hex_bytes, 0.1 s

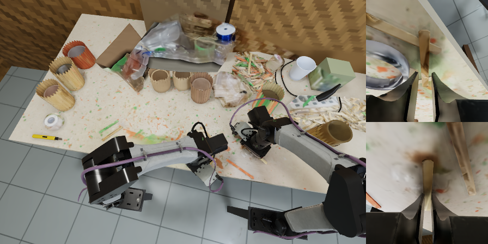R 313 734 166, 1 100 0, 68 -1 74, 10. L 17 724 154, -1 100 -1, -74 -1 -67, 19. Camera 747, 0 92 39, 100 0 0

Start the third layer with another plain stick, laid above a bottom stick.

8557F276C7FE803810FFF7928507D37FF7FF72DC8D
